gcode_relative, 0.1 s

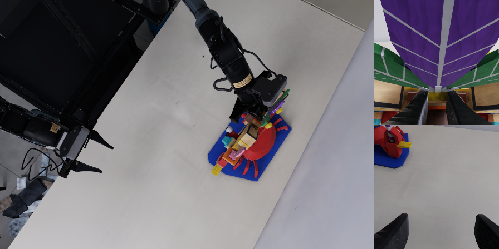R 223 -267 227, 79 11 -60, 16 -99 2, 62. L 520 70 257, 68 -8 -73, -6 -100 5, 20. Camera 453 -195 964, -12 18 -98, 84 55 0

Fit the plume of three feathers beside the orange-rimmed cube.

T1 G91 G1 X0.0 Y0.0 Z0.0 A0.0 B0.0 C0.0 S63.2
T2 G91 G1 X0.0 Y0.0 Z0.0 A0.0 B0.0 C0.0 S0.0
